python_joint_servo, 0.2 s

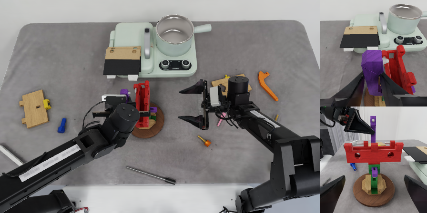R joints 6 93 48 8 -80 -38, 321 -93 163, 5 99 -15, 100 -6 -1, 90. L joints -50 76 55 -18 -38 -30, 322 95 200, 87 -5 -50, -3 -100 4, 20. Camera -12 -12 873, 42 -1 -91, -1 -100 0
right.servo_j([0.097, 1.624, 0.834, 0.146, -1.388, -0.656])
right.gripper.move(0.090)
left.servo_j([-0.872, 1.332, 0.958, -0.307, -0.669, -0.522])
left.gripper.move(0.020)

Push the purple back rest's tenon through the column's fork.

right.gripper.move(0.091)
left.servo_j([-0.873, 1.333, 0.959, -0.308, -0.671, -0.523])
left.gripper.move(0.017)
